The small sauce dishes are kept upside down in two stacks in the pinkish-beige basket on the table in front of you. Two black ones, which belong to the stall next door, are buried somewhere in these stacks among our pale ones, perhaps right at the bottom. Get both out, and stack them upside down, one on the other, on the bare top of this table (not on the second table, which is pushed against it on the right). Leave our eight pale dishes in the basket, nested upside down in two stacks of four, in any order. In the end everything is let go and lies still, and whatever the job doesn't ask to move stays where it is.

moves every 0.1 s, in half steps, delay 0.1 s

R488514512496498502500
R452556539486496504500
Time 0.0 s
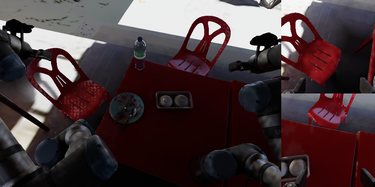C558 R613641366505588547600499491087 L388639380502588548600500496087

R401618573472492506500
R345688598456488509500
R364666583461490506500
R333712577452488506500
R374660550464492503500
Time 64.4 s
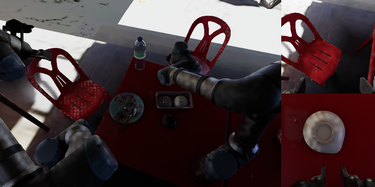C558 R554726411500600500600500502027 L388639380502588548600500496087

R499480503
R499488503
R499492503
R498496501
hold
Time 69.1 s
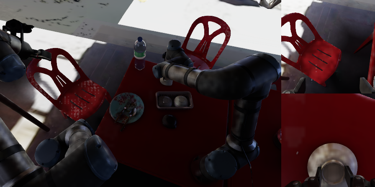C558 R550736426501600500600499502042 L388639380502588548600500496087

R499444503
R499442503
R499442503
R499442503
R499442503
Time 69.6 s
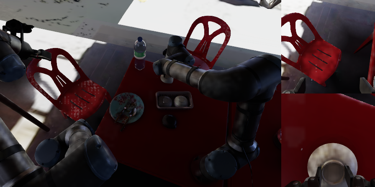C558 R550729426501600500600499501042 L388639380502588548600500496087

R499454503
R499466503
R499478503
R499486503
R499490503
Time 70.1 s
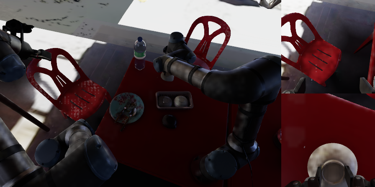C558 R550724426501600500600499501042 L388639380502588548600500496087

R498496501
hold
hold
hold
hold
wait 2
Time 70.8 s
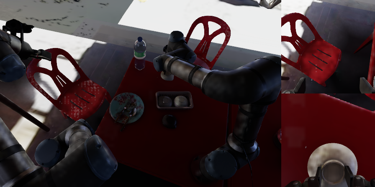C558 R549722427500600500600500502042 L388639380502588548600500496087

R502504499
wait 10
R494496487
R482492451
R468488400
R458484343
R456486296
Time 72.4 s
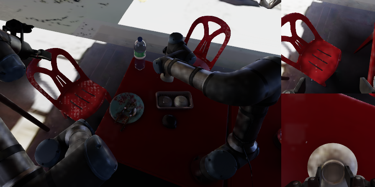C558 R547722419501600500600499502042 L388639380502588548600500496087

R465494266
R478502262
R492510282
R502512328
R505510384
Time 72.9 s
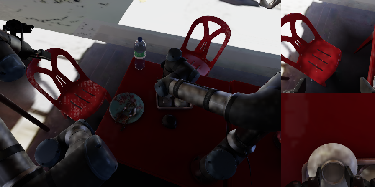C558 R543722386501600500600499502042 L388639380502588548600500496087

R505506432
R503504463
R501502482
R500500491
R498500496
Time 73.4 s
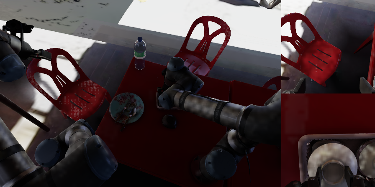C558 R544723378501600500600499502042 L388639380502588548600500496087

hold
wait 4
R500512500
R501522502
R501534502
R503540501
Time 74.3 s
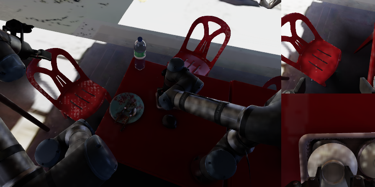C558 R544724378500600500600500502042 L388639380502588548600500496087

R502542499
R502536499
R502530499
R502526499
R502520499
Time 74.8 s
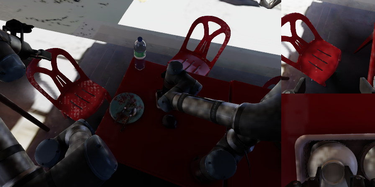C558 R544729378500600500600500502042 L388639380502588548600500496087

R502516499
R502510499498500501514
R502504499498500501512
R502492499498500501512
R502480499500500500512
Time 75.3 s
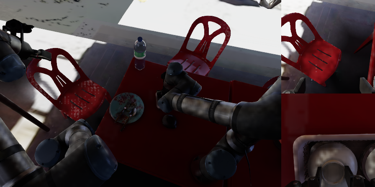C558 R544731378500600500600500502043 L388639380502588548600500496087

R503468501500500500540
R501458502500500500532
R501454502500500500534
R501464502500500500534
R501474502500500500524
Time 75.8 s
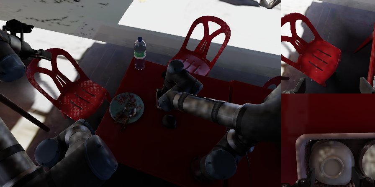C558 R544726378500600500600500502078 L388639380502588548600500496087

R501484502500500500509
R501492502
R501494502
hold
hold
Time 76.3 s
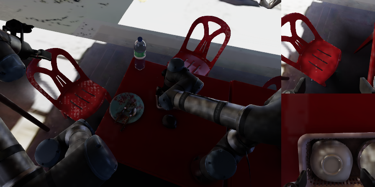C558 R544724378500600500600500501087 L388639380502588548600500496087

hold
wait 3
R508472503
R527404506
R552336503
R560316497
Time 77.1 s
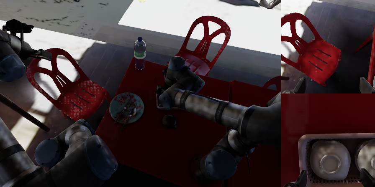C558 R546717378500600500600500502087 L388639380502588548600500496087

R550350495
R536400493
R520444495
R510474498
R504488498
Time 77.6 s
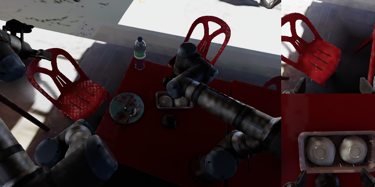C558 R552699378500600500600500502087 L388639380502588548600500496087

R502494499
hold
hold
hold
hold
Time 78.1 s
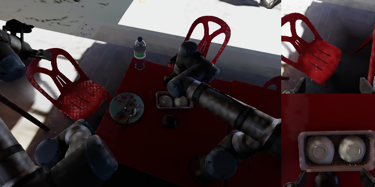C558 R552698378500600500600500502087 L388639380502588548600500496087

hold
hold
hold
hold
hold
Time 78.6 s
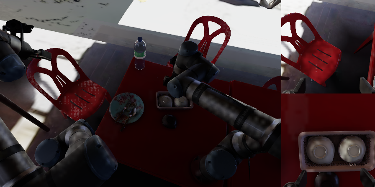C558 R552698378500600500600500502087 L388639380502588548600500496087

hold
hold
hold
hold
hold
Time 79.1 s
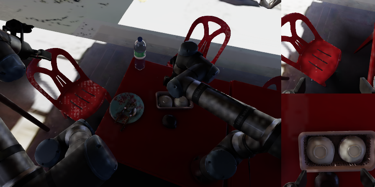C558 R552699378500600500600500502087 L388639380502588548600500496087

done
